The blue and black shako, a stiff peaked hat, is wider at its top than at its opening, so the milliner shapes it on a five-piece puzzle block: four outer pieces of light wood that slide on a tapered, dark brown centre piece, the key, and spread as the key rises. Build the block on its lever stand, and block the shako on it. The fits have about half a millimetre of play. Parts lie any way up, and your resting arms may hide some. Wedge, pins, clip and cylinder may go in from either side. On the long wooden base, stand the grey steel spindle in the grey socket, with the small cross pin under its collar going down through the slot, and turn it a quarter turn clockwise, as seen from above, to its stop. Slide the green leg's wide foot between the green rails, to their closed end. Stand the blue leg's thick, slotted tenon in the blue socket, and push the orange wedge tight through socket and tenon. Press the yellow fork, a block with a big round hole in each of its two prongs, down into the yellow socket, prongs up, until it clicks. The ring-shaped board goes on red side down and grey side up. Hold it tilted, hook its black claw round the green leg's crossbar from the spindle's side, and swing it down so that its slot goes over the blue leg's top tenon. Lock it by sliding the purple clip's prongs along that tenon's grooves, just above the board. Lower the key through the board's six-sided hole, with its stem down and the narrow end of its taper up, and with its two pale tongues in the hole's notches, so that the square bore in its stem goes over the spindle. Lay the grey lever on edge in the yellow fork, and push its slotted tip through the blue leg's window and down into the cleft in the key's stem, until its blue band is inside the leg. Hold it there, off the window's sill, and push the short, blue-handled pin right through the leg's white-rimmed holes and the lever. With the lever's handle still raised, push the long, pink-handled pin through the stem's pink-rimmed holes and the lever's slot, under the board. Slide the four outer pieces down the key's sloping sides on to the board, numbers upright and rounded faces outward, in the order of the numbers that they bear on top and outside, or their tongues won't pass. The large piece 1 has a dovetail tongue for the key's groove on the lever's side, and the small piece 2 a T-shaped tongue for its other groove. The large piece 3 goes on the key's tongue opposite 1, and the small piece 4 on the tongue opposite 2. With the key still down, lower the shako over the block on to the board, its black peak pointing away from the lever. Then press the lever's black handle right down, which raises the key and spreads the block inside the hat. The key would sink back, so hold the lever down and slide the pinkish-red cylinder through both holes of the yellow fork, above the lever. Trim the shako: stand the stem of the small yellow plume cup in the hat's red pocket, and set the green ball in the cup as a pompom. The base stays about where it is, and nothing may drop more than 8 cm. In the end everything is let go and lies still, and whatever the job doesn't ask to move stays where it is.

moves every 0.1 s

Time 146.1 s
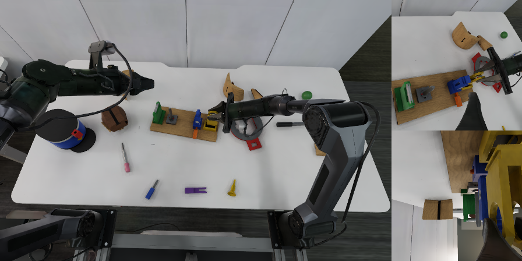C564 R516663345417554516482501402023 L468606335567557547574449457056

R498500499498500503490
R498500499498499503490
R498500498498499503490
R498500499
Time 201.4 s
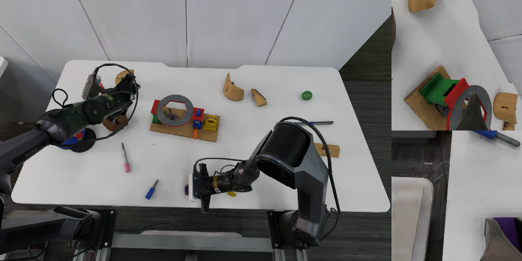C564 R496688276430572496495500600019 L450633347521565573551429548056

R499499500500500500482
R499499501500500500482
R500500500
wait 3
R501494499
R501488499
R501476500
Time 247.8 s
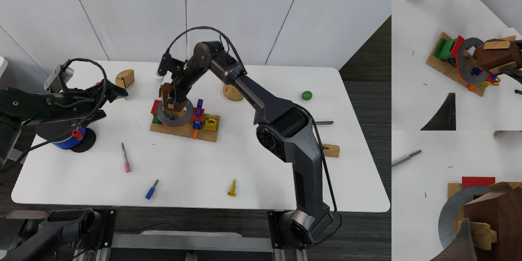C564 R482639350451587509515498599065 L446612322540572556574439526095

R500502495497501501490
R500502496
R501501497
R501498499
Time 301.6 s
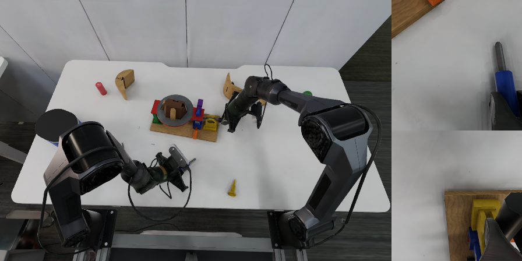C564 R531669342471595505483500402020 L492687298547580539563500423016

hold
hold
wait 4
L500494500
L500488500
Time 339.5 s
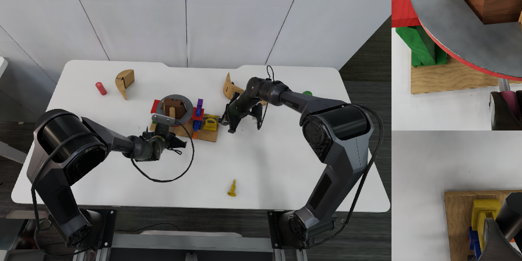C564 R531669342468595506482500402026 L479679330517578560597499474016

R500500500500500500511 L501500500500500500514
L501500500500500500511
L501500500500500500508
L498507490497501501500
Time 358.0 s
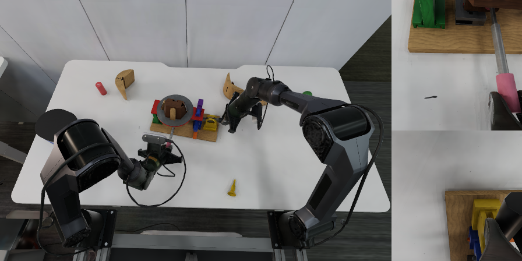C564 R531669342468595506483500401020 L477680317524569568597486479017

L498503495
L499503496
L499503497
L499503497
L499503497
L499503498
L498503498
L498503498
L498504499
L499504500
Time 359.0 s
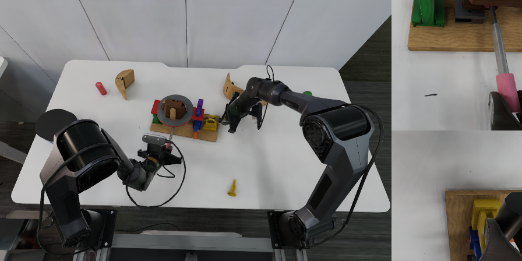C564 R531669342468595506483500401020 L477680316524569568597487479017

L499504500
L499504500
L499504501
L499504501
L499503501
L500502500
hold
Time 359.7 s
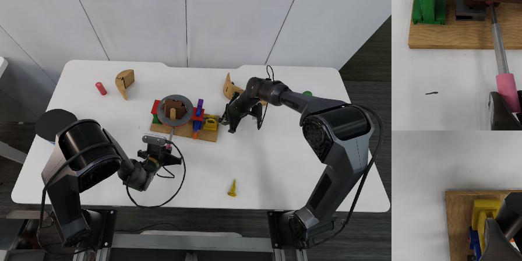C564 R531669342468595506483500401020 L477681316524570568597488479017

hold
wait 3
L501498502
L500497503
L501497502
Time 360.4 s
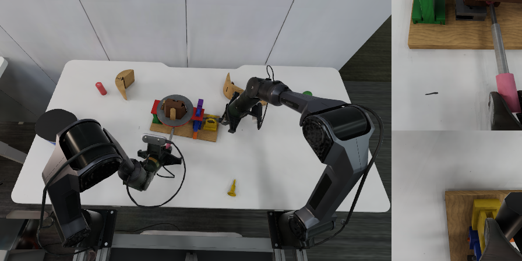C564 R531669342468595506483500401020 L476681316524570568597488479017

L501498500
L502498500
L502497500
L501497500
L501498500
L501497500
L501498500
L501498500
hold
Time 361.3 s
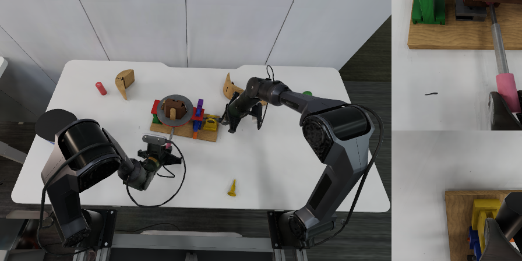C564 R531669342468595506483500401020 L477681316524570567597487479017

hold
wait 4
L500499500
L500499501
L500500502
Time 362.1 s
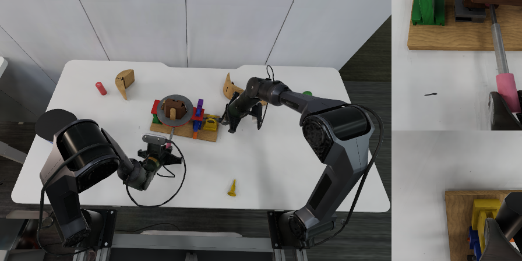C564 R531669342468595506483500401020 L477680316524570568597487479017

L500500503
L500500503
L499501503
L499501504
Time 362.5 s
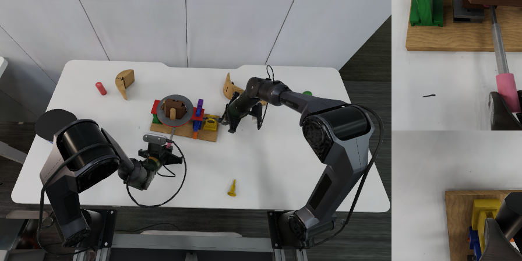C564 R531669342468595506483500401020 L477680317524570567597487478017

L499500504500499501490
L499500505
L500500505
L500499506
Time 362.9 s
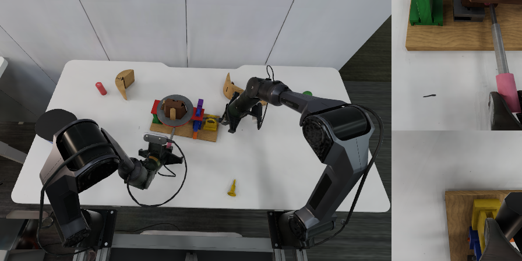C564 R531669342468595506483500402020 L477681317524571567597488478017

L500499506
L500499507
L500498508
L500498508
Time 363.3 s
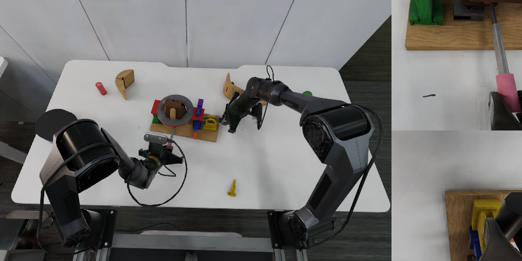C564 R531669342468595506483500402020 L477681317523571566597488478017

L500498509
L501498510
L501497509502499498490
L501497509502499498490
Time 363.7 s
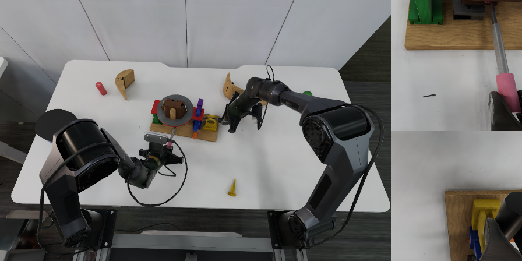C564 R531669342468595506482500402020 L477681317523571566597489478017

L500497509503498498490
L500497509503498498490
L500497509503499498490
L500497509503499498490
L500497509503498499490
L500497509503498499490
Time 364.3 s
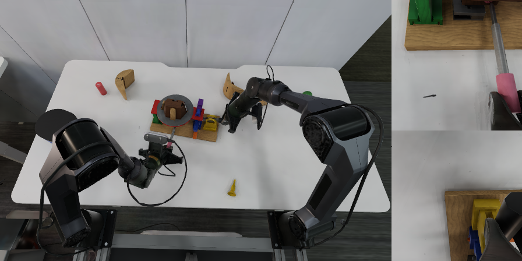C564 R531669342468595506482500402020 L477681317524571566597489478017

L501497509503498499490
L501497509503498498490
L501497508502498498490
L501497508502498498490
L501497509503499499490
L501497509503499499490
L501497508503499499490
L501497504502498498490
L501498500502498498490
L501498498502499499490
L501499496
L499500494
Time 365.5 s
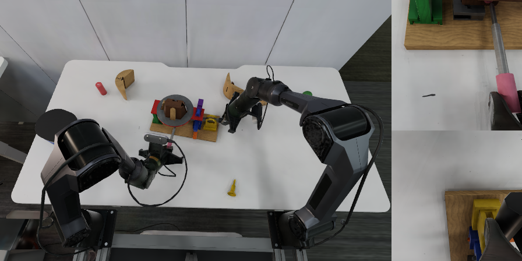C564 R531669342468595506483500402020 L478681317524571567597488478017

L499500493
L498500494
L496500495
L495501496
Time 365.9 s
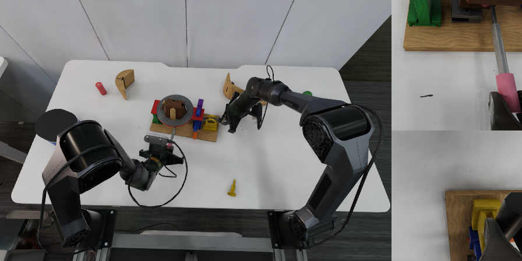C564 R531669342468595506483500401020 L478681317524569568597487479017

L495501496
L495501496
L495500496
L495500496
L495499496
L495499496
L495500496
L496500496
L496500496
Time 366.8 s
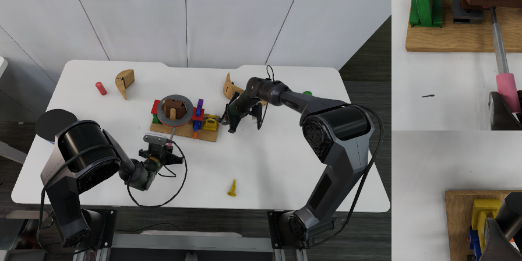C564 R531669342468595506483500401020 L478680317524569568597487479017

L496501496
L497502496
L499502497
L500501499
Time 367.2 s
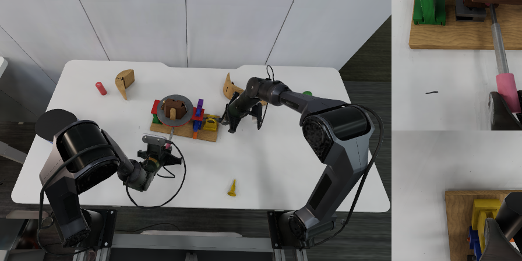C564 R531669342468595506483500401020 L477680316523570568597488479017

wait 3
L501501501
L500501502
L501501502
L501501502
L502501503
L502501503
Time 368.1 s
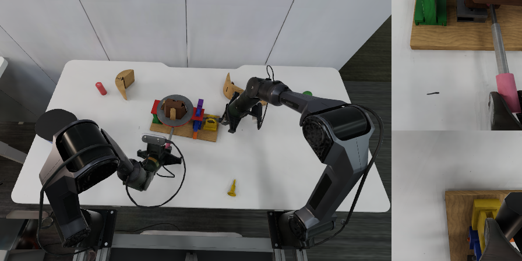C564 R531669342468595506483500401020 L476680316523570568597488479017

L503501503
L503501503
L503501503
L502501503
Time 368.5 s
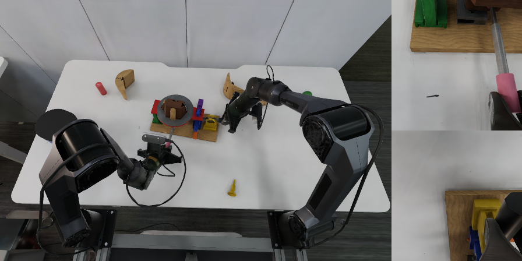C564 R531669342468595506483500401020 L476680317523569568597488480017

L502501503
L503501503
L503501504
L503501504
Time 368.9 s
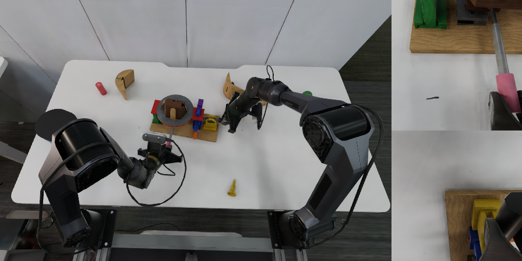C564 R531669342468595506483500401020 L477680318523570568597488479017

L503501504
L502501504
L502501504
L502501504
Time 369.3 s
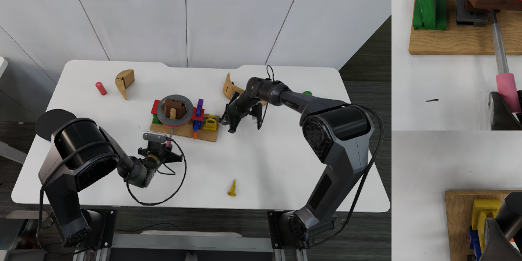C564 R531669342468595506483500401020 L477680318523570568597488479017

L502501504
L502501504
L502501503
L502501503
L502501503
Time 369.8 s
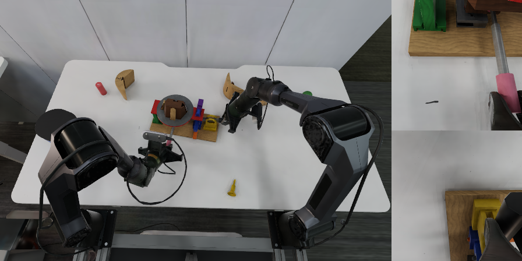C564 R531669342468595506483500401020 L477680319523570568597488479017

L502501502
L502501502
hold
hold
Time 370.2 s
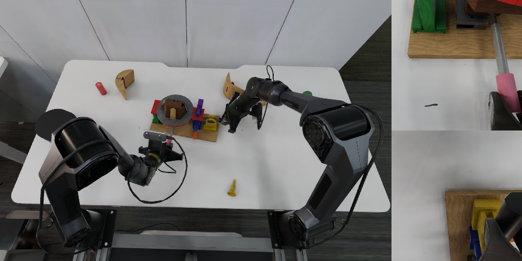C564 R531669342468595506483500401020 L477680320523570568597488479017

hold
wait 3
L500500501
hold
L500500502
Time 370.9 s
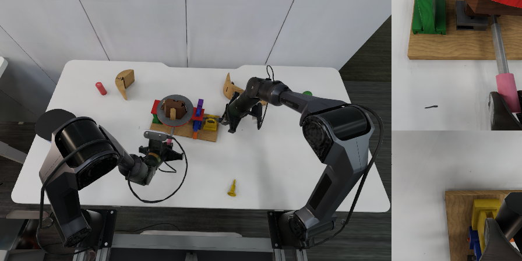C564 R531669342468595506483500402020 L477680320523570568597488479017

hold
L501500502
L501500502
L501500502
L501500503
L501500503
L502500503
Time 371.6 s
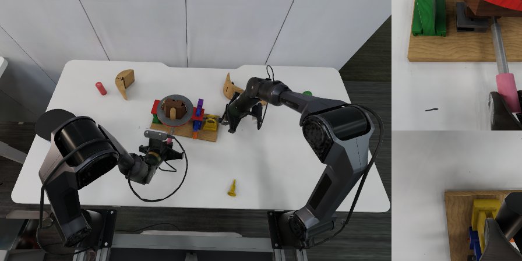C564 R531669342469595506482500402020 L477680321523570568597488479017

L502500503
L502500503
L501501503
L501501502
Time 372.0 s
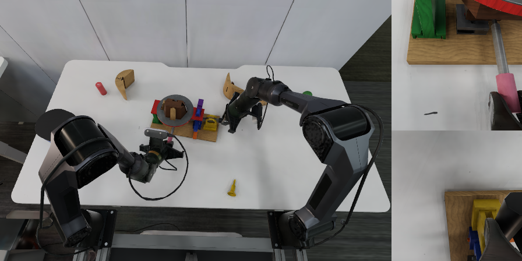C564 R531669342469595506482500402020 L478680322523570568597488480017

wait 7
L501500501
hold
L500500502
L501500502
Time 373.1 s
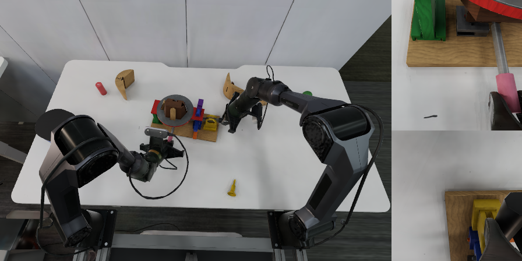C564 R531669342469595506483500402020 L478680323523570568597488479017

L501500502
L501500503
L501500504
L502500506501500500490
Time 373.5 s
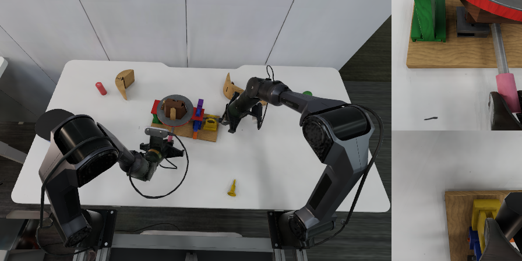C564 R531669342469595506483500402020 L478680323523570568597488479017

L502500508
L503500510
L503499512
L503498514
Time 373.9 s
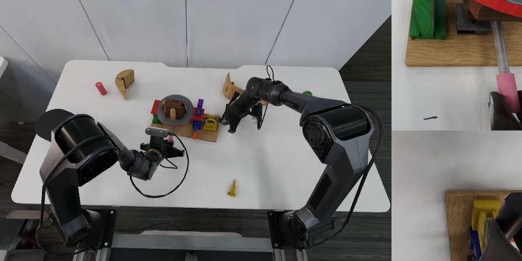C564 R531669342469595506483500402020 L478681323523571566597488479017

L503497514
L503496514503499499490
L503494514504499499490
L503494514504499499490
L503494514504499499490
L503494514504499499490
L503494514504499499490
L503494514504499499490
L503494514504499499490
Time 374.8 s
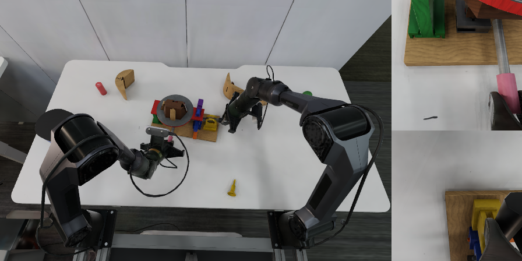C564 R531669342469595506483500401020 L478682323523572565597488479017

L503494514504499499490
L503494514504498498490
L503494514504498498490
L503494514504499498490
L503494514504499498490
L503494514504498498490
L503494511503498499490
L503494508501498499490
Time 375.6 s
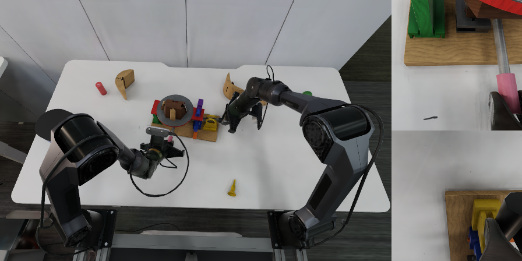C564 R531669342469595506483500401020 L478682323523572565597488478017

L503494505500499500490
L503495501499499500490
L503496499498499500490
L502497497498500500490
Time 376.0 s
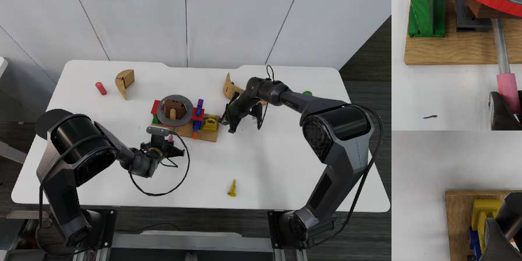C564 R531669342469595506483500401020 L478682323522574564597489479017

L501497498
L501498499
L501498500
L501498502
L501498504
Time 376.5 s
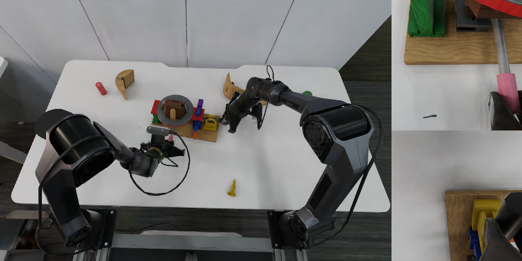C564 R531669342469595506483500401020 L478682323522574563597489480017

L501497505
L502497506
L503497508
L503496509
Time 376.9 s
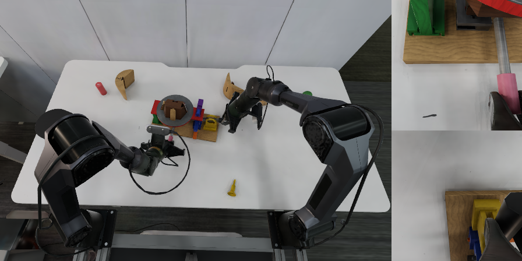C564 R531669342469595506483500401020 L478682323522575562597489480017

L503496511
L503495512
L503495514
L503494513
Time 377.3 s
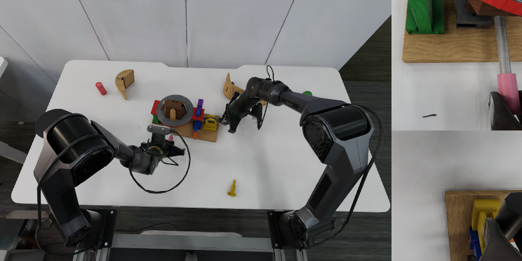C564 R531669342469595506483500401020 L478682323522577561597489480017

L504494513503499499490
L504494513503499499490
L503494513503499499490
L503494513504499499490
